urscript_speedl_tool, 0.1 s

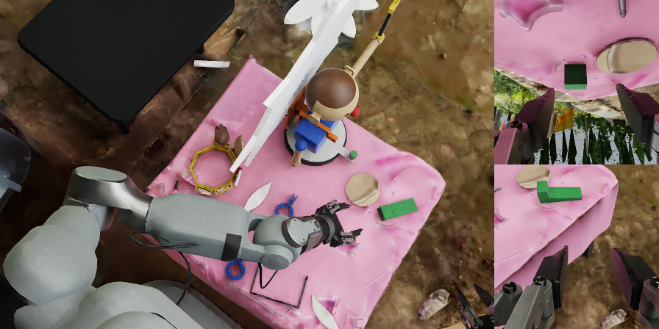R 466 1123 26, -14 68 72, 98 0 18, 41. L 250 1196 189, 67 69 27, -39 2 92, 54. Camera 1275, 0 97 26, 100 0 0

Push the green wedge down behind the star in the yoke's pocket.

speedl(in_tool([0.000, 0.000, 0.000, 0.00, 0.00, 0.00]), a=5) # right
rq_move(152) # right
speedl(in_tool([-0.023, 0.017, 0.050, 0.02, 0.00, 0.07]), a=5) # left
rq_move(117) # left
